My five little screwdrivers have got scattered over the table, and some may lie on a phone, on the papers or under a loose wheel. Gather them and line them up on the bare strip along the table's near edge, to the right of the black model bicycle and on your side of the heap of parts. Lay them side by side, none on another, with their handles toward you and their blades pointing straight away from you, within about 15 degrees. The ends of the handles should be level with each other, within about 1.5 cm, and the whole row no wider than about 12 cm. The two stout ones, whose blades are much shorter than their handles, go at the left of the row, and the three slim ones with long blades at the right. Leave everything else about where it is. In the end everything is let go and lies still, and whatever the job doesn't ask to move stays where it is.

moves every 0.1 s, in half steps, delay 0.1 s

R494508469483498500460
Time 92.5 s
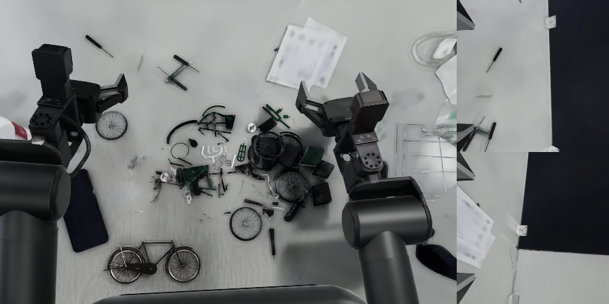C577 R559683332484527595599500516107e574648195 L448684332512557581599499486107e437652205

R487514436467498502460
R488516407448494505460e555474461
R489522388431488510460e565478485
R491514381432486506460
R488512381435492503473
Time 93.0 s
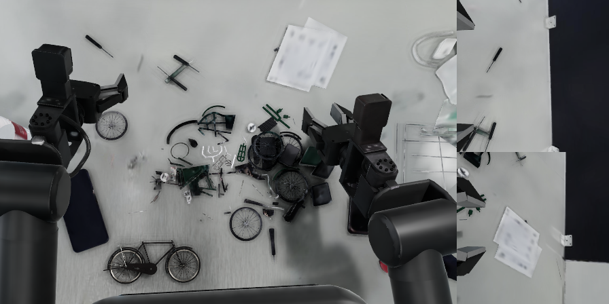C577 R555691307475570567597516519037e579645189 L448684332512557581599499486107e437652205

R472512377446498495489
R457510379457502489500e436512488
R435518363466506483500e446496455
R432522358473508476500
R428538345470506476500
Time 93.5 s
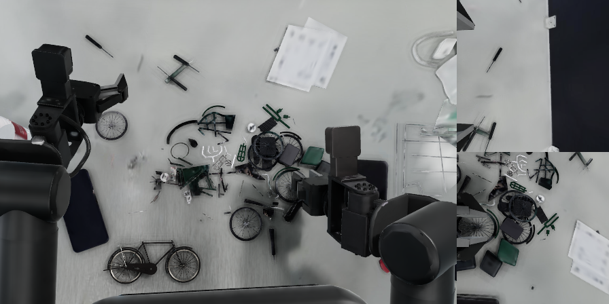C577 R546695278486591539599511511026e571645187 L448684332512557581599499486107e437652205

R425548345467504482500
R444548389473502490500
R465546427479502496500e496490482
R488526466489500497500e513498498
R497512486
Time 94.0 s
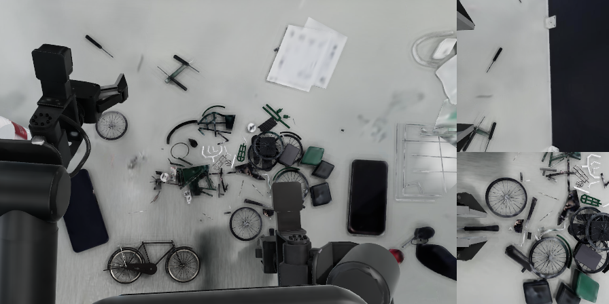C577 R534706250499598519600500506026e561640174 L448684332512557581599499486107e437652205

hold
hold
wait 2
R503506500
R504512501
R501510501
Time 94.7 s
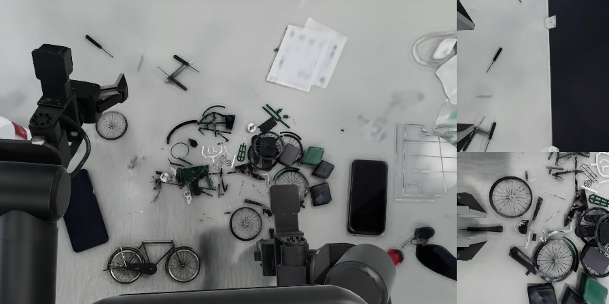C577 R534708250499598517600500507026e564640174 L448684332512557581599499486107e437652205

R501510501e537504511
R501512501e548504514
R506512500
R501510501
R501512501
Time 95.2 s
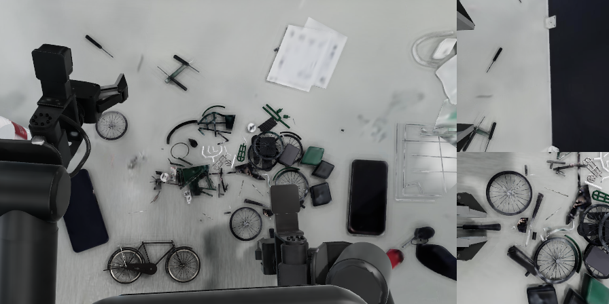C577 R534710250499598517600500507026e570641176 L448684332512557581599499486107e437652205

R503508500e543500514
Re538500512
R503502500
R497504500
R500506500
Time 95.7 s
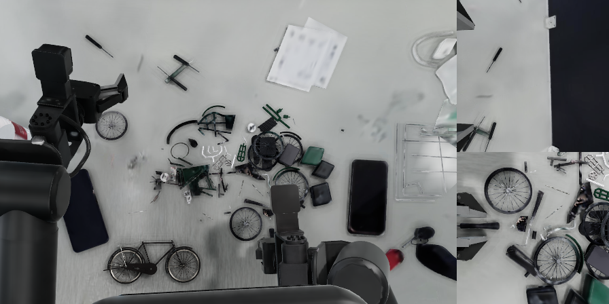C577 R534711250499598517600500507026e576641178 L448684332512557581599499486107e437652205

R500508500e533498515
R500508500e538498518
R503510500
R500500500
R500500500
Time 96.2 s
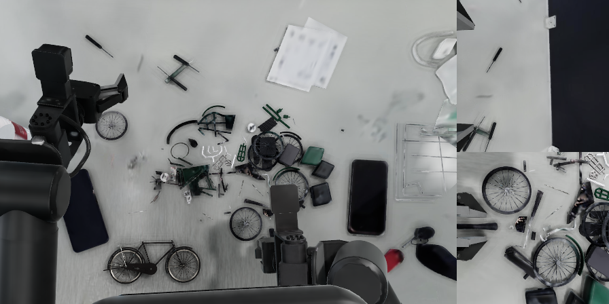C577 R534712250499598518600500507026e580640180 L448684332512557581599499486107e437652205

hold
hold
R500500500500500500473
R500500500500500500473
R501502499500500500485
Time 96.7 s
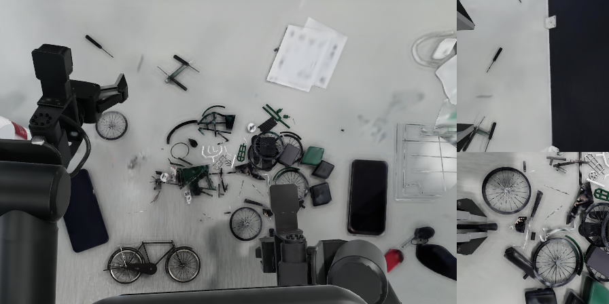C577 R534712250499598518600500507009e580641180 L448684332512557581599499486107e437652205

R501502499500500500491
R501502499500500500491
R501502499500500500491
R501490499
R501478499
R499458501
R499446501e511498503
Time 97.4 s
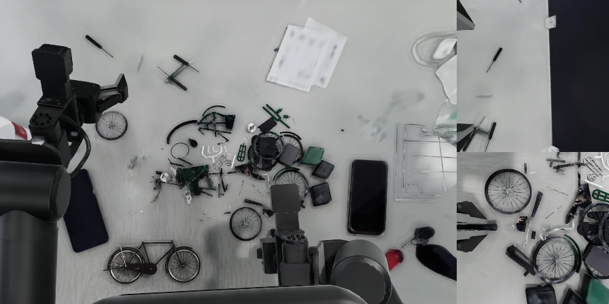C577 R534708250499598517600500507009e580640180 L448684332512557581599499486107e437652205

R500464503e518498507
R503490503
hold
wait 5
R491488494499482499491
R486476489499464499491
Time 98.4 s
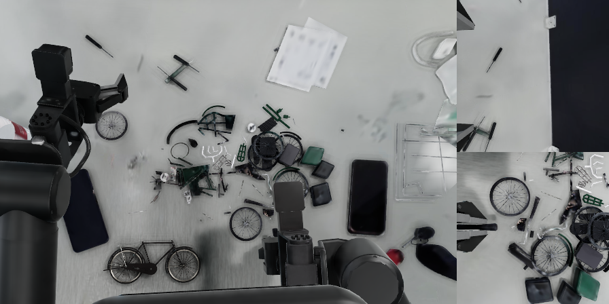C577 R534703250499598517600500509009e582640182 L448684332512557581599499486107e437652205

R479470487499440499491e556510577
R473468482499422499491e590504625
R477484486500416494491
R479496487501416493491
R482500490501418493491
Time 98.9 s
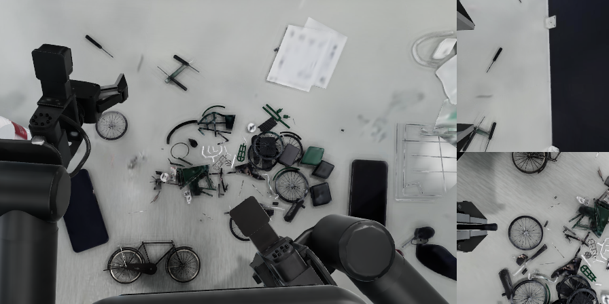C577 R527697244491599511577500564009e596641206 L448684332512557581599499486107e437652205

R482500493501420493491
R486502497501424493491
R487500499501426493491
R490500501501426493491
R492498503503426494491
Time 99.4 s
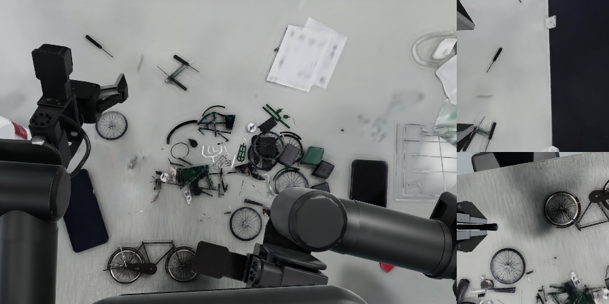C577 R523697239490600501518501598009e595635243 L448684332512557581599499486107e437652205

R493496504503426494491
R492496503501426496491e429418624
R492496503500426497491e426408610
R493494499499426496491
R494494497499424499491
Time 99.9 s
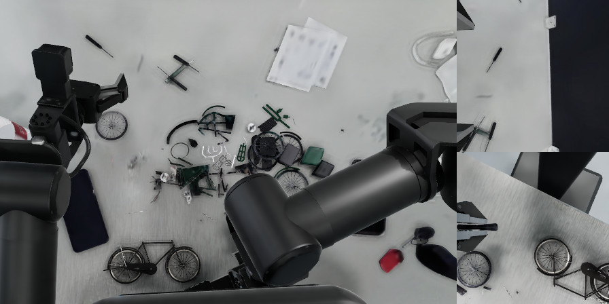C577 R519697237494600493455503589009e580615274 L448684332512557581599499486107e437652205

R496498499497424500491e399374572
R501504501497426500491
R500506500499426501491
R499528499497426503491
R496550496494428506491e477506497
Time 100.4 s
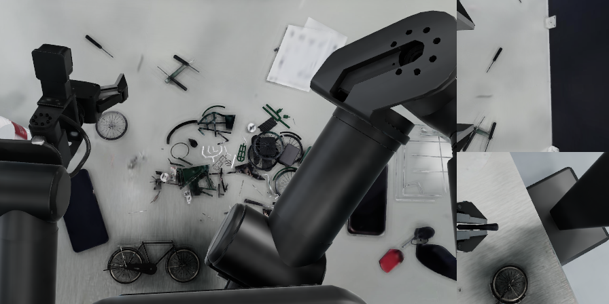C577 R515698234497599486409503540009e558590288 L448684332512557581599499486107e437652205

R500556497496446504491e507536493
R501554493496460504491
R500540494499480501491
R503528500e523536491
R499518499e534536491
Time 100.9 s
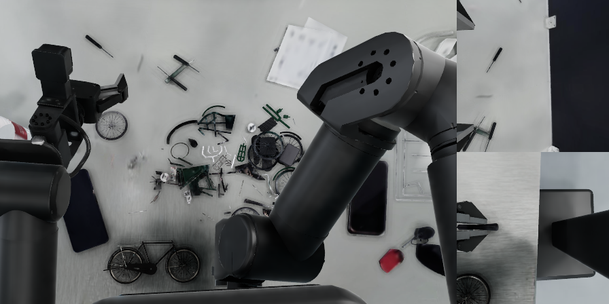C577 R514709233500598483400501502009e555594287 L448684332512557581599499486107e437652205

R499514499
R496508499
R497504500e510508499
R497500500e510506499
hold
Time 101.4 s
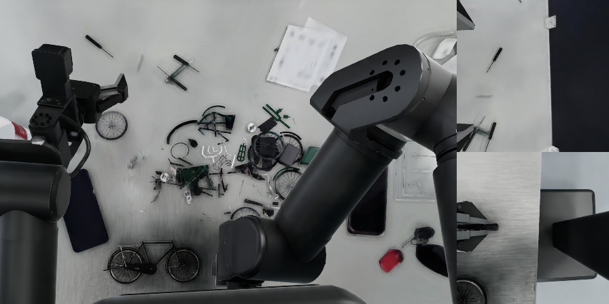C577 R515712233500598483400501503009e559599285 L448684332512557581599499486107e438652205

hold
hold
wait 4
R501500501500500500514 L493508513490490493460
R501500501500500500508 L489516526480480486460
R500482500500500500505e534506497 L482518547473468482460
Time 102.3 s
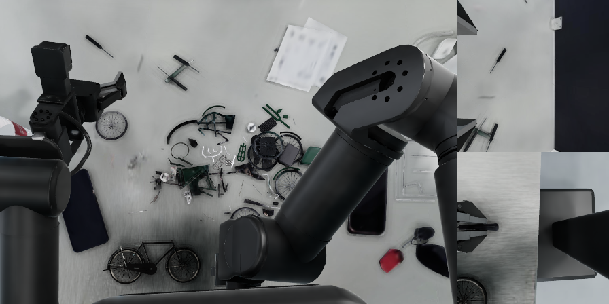C577 R514712233500598482400501503014e561599285 L447686333510562578600496491089e439652210

R500464500e548502497 L476522558466458478460e535494624
R521456510500510500500 L478520568466452478462e501482630
R544456524503518500500 L465522567466450483474
R578452546507530496500 L468530564467448485488
R601446554508536494500e629440478 L475532565469446486500
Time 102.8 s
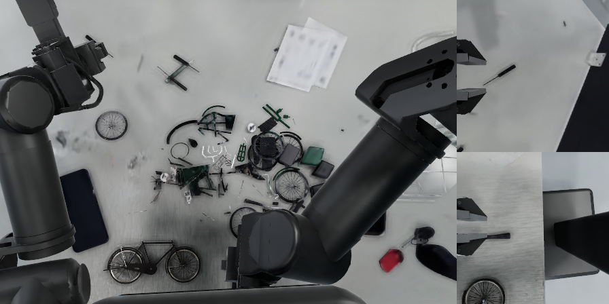C577 R523701238499599485401502515017e578594283 L440694348492584553590483541029e445647240

R614460561508542494540e641438459 L479542561472446489500
R621478563508544494540 L481550560474448492500
R622486567510544493540 L490544544480460497500
R622488567510546496540 L497532534486472500500
R619490564511546497540 L502518518494486500500
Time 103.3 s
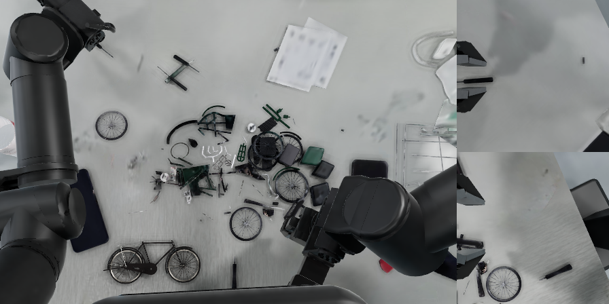C577 R552695254499600493414503551072e608579270 L434706360479593529564491576029e445636261

R619492567510544496533 L503502506
R594494553508534497518 Le480500500
R571496545507526499507e556496415 Le475498500
R536498521503514500500e535506445 L493504499
R513500510503506500500 L499504499
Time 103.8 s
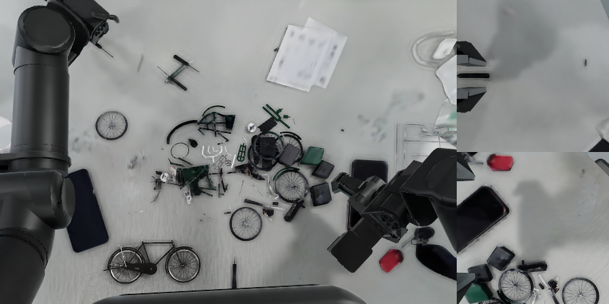C577 R572694265500600499430501572106e624572252 L435706361479594528563491577029e443633264

hold
hold
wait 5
L501506499
L503512500
L501510499
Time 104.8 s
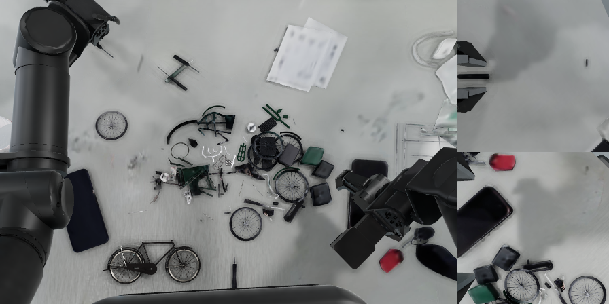C577 R573694266500600500431500572106e626573250 L435707361479593528563491577029e443633264

L503508500
L504510501e485492507
L503514500e483490509
L494516497
L501510499
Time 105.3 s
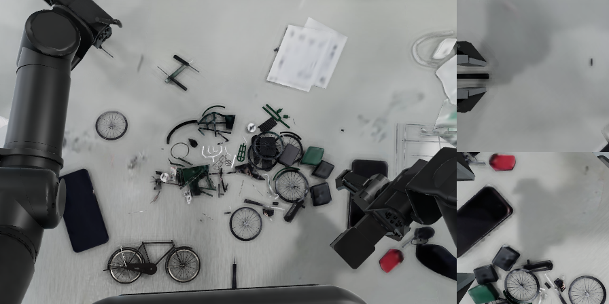C577 R573694266500600500431500572106e626573250 L435710361479594528563491577029e441632265

L500506500
L501506501
L503506500
L503506500e489492506
L504508499e487492507
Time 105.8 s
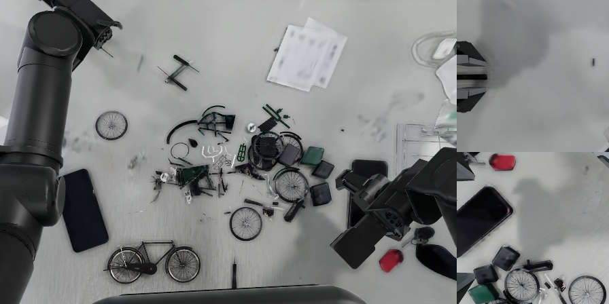C577 R573694266500600500431500572106e626573250 L435711361479594528562490578029e441631266

L500500500500500500500
L500500500500500500500
hold
hold
L499502499500500500472
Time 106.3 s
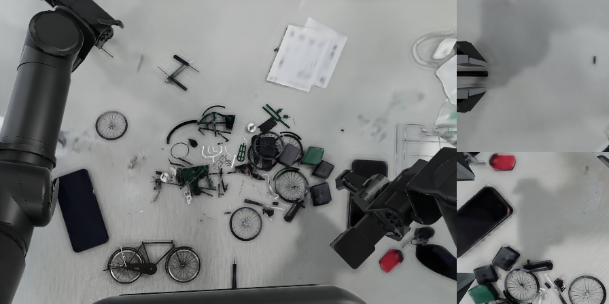C577 R573694266500600500431500572106e626573250 L436711362479593529562490578029e439631266

L499502499500500500472
L499502499500500500483
L501502499500500500494
L500502497499500501494
L500504497499500501494
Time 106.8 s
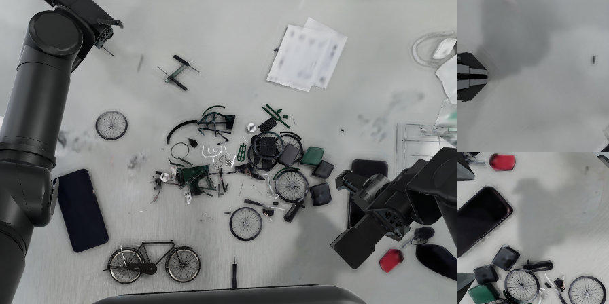C577 R573694266500600500431500572106e626573250 L436711362479593529562490578007e439631266

L501492499
L503478497
L503458500e474508486
L500448500e469508486
L496468501
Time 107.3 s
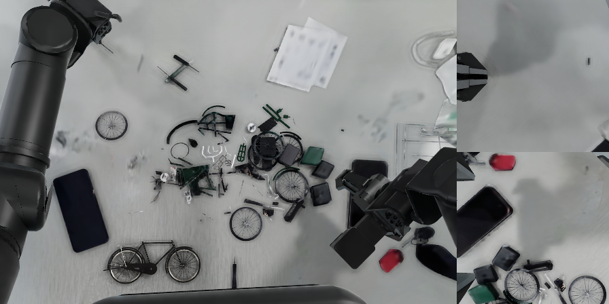C577 R573694266500600500431500572106e626573250 L435704361478594528562491578007e436631265

L503492500
L503502497
L503502497
L503502497
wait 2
L515486479494518503494
L528472460487532507494
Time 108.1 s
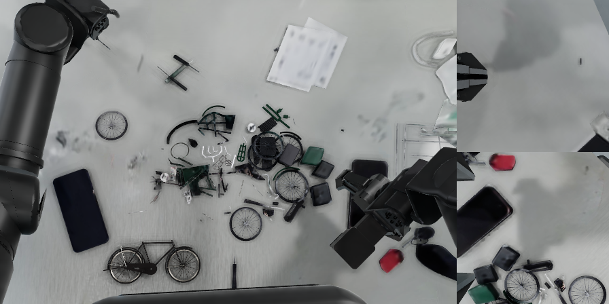C577 R573694266500600500431500572106e626573250 L437701360479594528566493575007e434632263

L543472439480552511494
L557476422476568513494
L560486413475574514494
L561496412476574513494
L563500413475576512494
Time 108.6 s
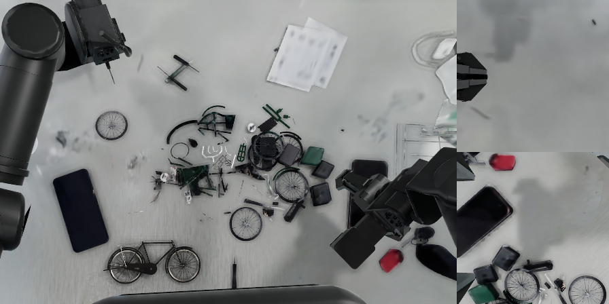C577 R573694266500600500431500572106e626573250 L449697342482596519594511531007e429634260

L561502412475576509494e486484514
L562498415476576507494e486478520
L554498413477578509494
L562498415477578506494
L563500416477578503494
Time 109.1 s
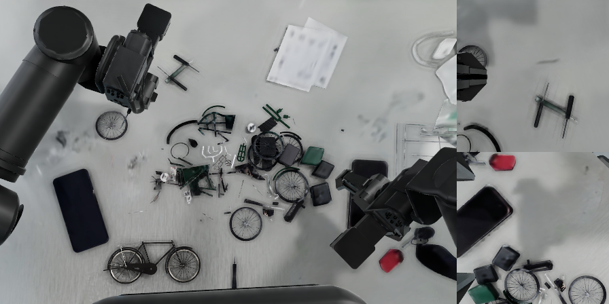C577 R573694266500600500431500572106e626573250 L467697316486599506587515453007e427628265

L559500415479578502494
L552496419482580502494
L550496420483582500494
L554494416484584499494e532422556
L561494409483588494494e541436546
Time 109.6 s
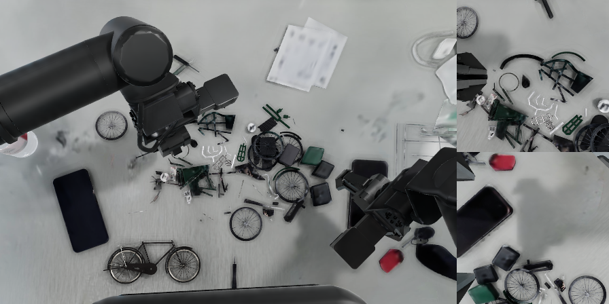C577 R573694266500600500431500572106e626573250 L482697295490599495544500410007e429614276

L564494406482588493494
L567496403482590490494
L568496399482592487494e567420538
L557498405483588486494e565428528
L552498413486582486494
